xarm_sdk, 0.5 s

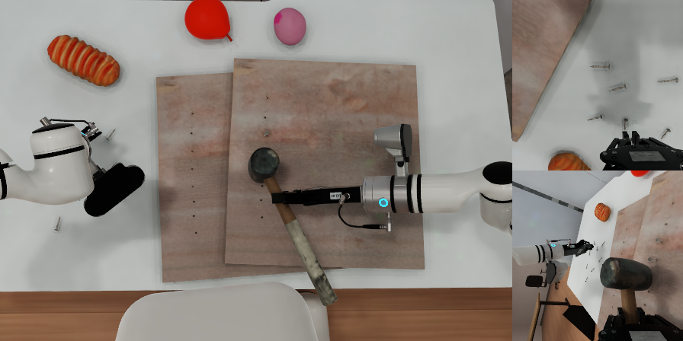R 274 -81 96, 5 89 -46, 23 -46 -86, 24. L 393 283 33, 33 26 -91, -61 79 0, 10. Camera 144 -11 881, 22 -3 -98, -2 -100 3
right.set_servo_cartesian([274.1, -81.5, 95.8, -118.1, -13.0, 3.9])
right.set_gripper_position(324)
left.set_servo_cartesian([392.9, 282.9, 33.2, -179.9, 24.8, -142.2])
left.set_gripper_position(131)

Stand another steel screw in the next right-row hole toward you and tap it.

right.set_servo_cartesian([274.3, -83.0, 106.3, -116.5, -13.0, 3.5])
right.set_gripper_position(0)
left.set_servo_cartesian([393.0, 282.9, 33.3, -179.9, 24.8, -142.1])
left.set_gripper_position(128)
